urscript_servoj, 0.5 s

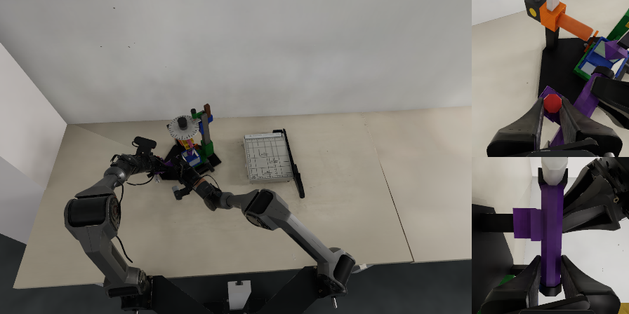R joints 52 150 -96 14 -52 -99, 435 204 64, 74 67 1, -1 0 100, 22. L joints 1 104 -58 -50 20 69, 437 267 76, 56 -22 -80, -37 -93 -1, 18. Camera -130 5 992, 53 -3 -85, -6 -100 0
servoj([0.9132, 2.6125, -1.6821, 0.2383, -0.9026, -1.7326]) # right
rq_move(199) # right
servoj([0.0173, 1.8230, -1.0119, -0.8656, 0.3446, 1.1959]) # left
rq_move(209) # left

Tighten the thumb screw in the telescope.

rq_move(255) # right
servoj([0.1422, 1.9399, -1.1834, -0.8975, 0.6995, 1.6384]) # left
rq_move(226) # left
